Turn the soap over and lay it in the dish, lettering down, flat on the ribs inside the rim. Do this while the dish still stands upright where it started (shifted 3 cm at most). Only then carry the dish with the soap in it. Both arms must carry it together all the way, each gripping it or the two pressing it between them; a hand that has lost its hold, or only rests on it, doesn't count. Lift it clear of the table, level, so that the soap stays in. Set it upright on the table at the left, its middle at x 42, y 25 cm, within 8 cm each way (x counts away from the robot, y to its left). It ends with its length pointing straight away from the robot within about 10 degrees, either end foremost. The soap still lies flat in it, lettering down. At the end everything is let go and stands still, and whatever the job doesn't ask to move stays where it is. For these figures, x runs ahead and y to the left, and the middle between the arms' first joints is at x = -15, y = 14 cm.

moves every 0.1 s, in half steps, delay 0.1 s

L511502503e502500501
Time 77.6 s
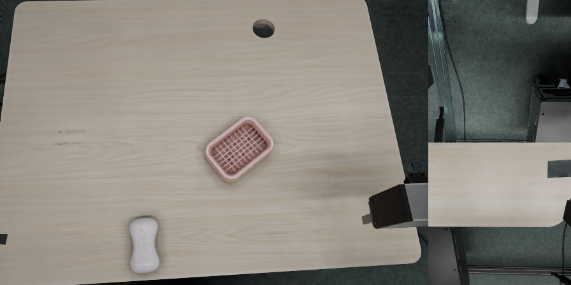C572 R584644266500600496600500505082e598629206 L373639278501600503600498507082e370623210

R504496501 L543510513499500498500e514498506
R504496501 L583516523497502497500e527496515
R502496501 L623520526496504495500e539494522
R502496501 L656522523496504495500e549492526
R502496501 L680522514495504495500e558488530
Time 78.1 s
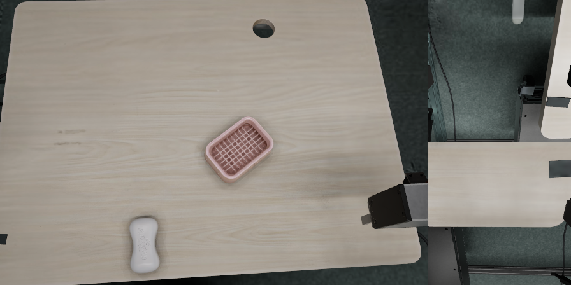C572 R584644266500600496600500505082e598630206 L393643283503600501600496507082e376622213

L696520502495504497500e563482532
L702518488e567480533
L700516472498502501500e571476530
L692514457497500503500e573474530
L674514447e571472524
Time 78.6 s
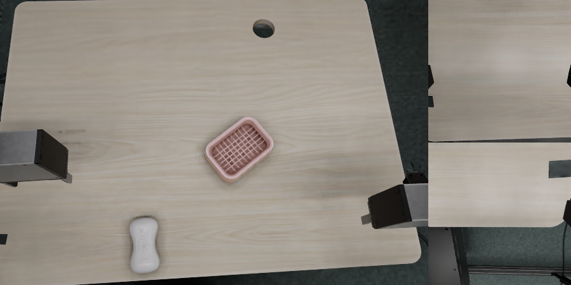C572 R584644266500600496600500505082e598630206 L446648280504600498600496507082e393617222

L650512444501500504500e566474519
L624512445504498505500e558474515
L599510452504500505500e547478512
L568508462504500505500e536482509
L538504479e521490502
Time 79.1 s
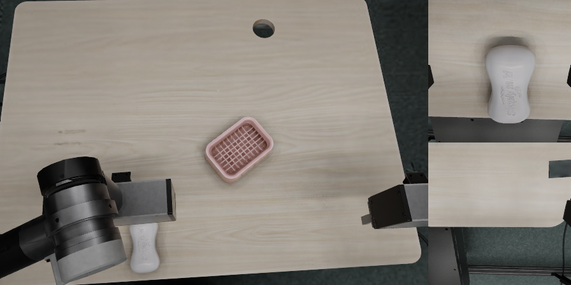C572 R584644266500600496600500505082e598630206 L480651266500600500600500509082e407610227

L514502492e508498500
L506502498
L504502501
hold
hold
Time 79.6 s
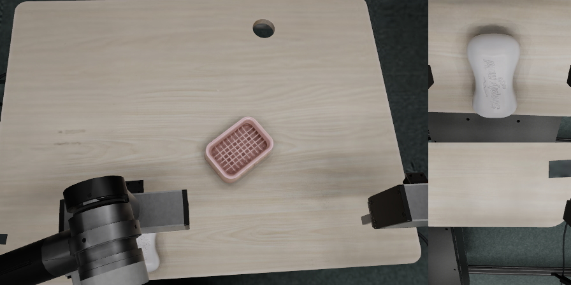C572 R584644266500600496600500505082e598629206 L483652264499600500600501509082e410609227

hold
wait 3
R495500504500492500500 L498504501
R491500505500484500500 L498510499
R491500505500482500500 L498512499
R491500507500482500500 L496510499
